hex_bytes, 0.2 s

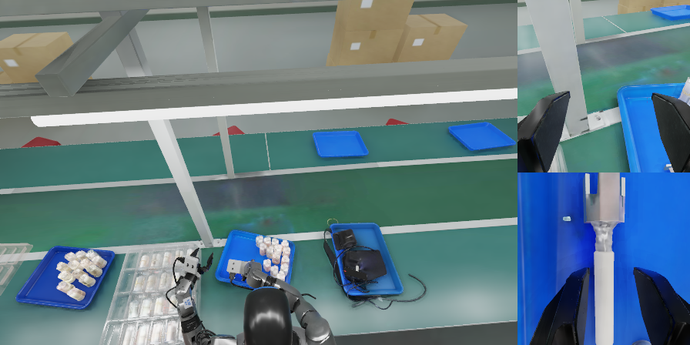R -93 1074 378, -32 91 28, 16 -24 96, 31. L -248 937 404, 30 14 94, 95 3 -30, 61. Camera 1116, -2 74 67, 100 3 0

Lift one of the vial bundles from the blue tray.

8438B65C280482F8B055F800800800800800800458
